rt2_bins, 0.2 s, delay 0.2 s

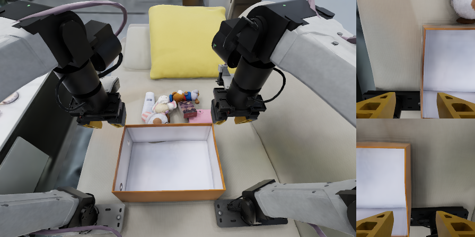R 193 -156 205, 4 0 -100, 1 -100 0, 40. L 192 153 200, 4 0 -100, 1 -100 0, 39. Camera -51 -7 556, 58 -4 -81, -4 -100 2

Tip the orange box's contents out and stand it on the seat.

1 128 128 128 128 128 128 146 128 128 128 128 128 128 147
